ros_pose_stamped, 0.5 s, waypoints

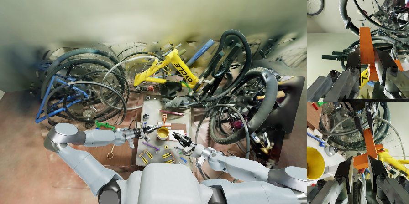R 326 -81 245, 57 80 -17, 37 -7 93, 22. L 377 5 251, 33 -94 0, 0 0 -100, 18. Camera 79 34 1187, 46 3 -89, 5 -100 -1
right_pose: {position: {x: 0.3259, y: -0.0811, z: 0.2446}, orientation: {x: 0.353, y: 0.678, z: 0.639, w: 0.087}}
right_gripper: {position: 0.0224}
left_pose: {position: {x: 0.3770, y: 0.0046, z: 0.2514}, orientation: {x: -0.121, y: 0.695, z: -0.698, w: 0.119}}
left_gripper: {position: 0.0178}

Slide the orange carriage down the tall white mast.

right_pose: {position: {x: 0.3256, y: -0.0809, z: 0.2444}, orientation: {x: 0.353, y: 0.678, z: 0.639, w: 0.086}}
right_gripper: {position: 0.0240}
left_pose: {position: {x: 0.3770, y: 0.0046, z: 0.2514}, orientation: {x: -0.119, y: 0.695, z: -0.699, w: 0.120}}
left_gripper: {position: 0.0323}
